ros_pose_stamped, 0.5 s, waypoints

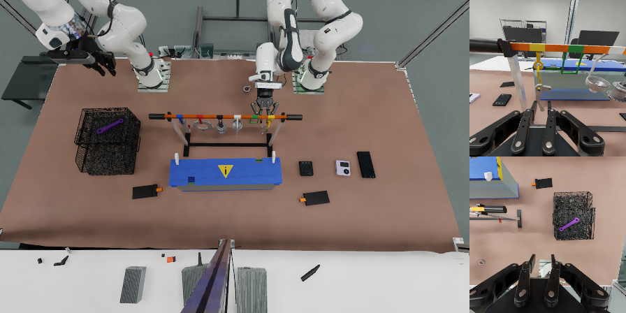R 322 -480 438, 0 0 -100, -1 -100 0, 40. L 406 172 213, 90 1 -43, 2 -100 1, 28. Camera 868 27 1050, -31 0 -95, -1 100 0
right_pose: {position: {x: 0.3222, y: -0.4797, z: 0.4376}, orientation: {x: 1.000, y: -0.003, z: -0.002, w: 0.000}}
right_gripper: {position: 0.0399}
left_pose: {position: {x: 0.4065, y: 0.1720, z: 0.2134}, orientation: {x: -0.846, y: -0.011, z: -0.533, w: 0.000}}
left_gripper: {position: 0.0275}

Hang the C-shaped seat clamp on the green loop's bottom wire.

right_pose: {position: {x: 0.3222, y: -0.4796, z: 0.4378}, orientation: {x: 1.000, y: -0.003, z: -0.002, w: 0.000}}
right_gripper: {position: 0.0401}
left_pose: {position: {x: 0.3795, y: 0.1804, z: 0.2304}, orientation: {x: -0.846, y: -0.013, z: -0.532, w: 0.002}}
left_gripper: {position: 0.0279}
